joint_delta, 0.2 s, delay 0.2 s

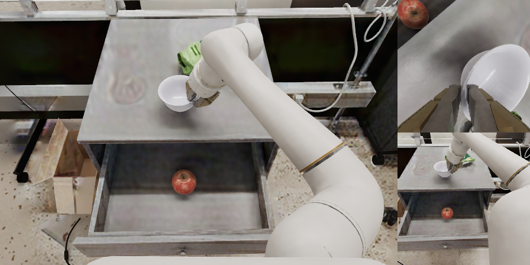R joints 14 31 29 45 -11 79 -108, 723 53 538, 25 32 -91, 54 74 41, 6. Camera 153 33 1149, 60 1 -80, 1 -100 0

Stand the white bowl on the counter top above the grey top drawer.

R492501506516499485500494
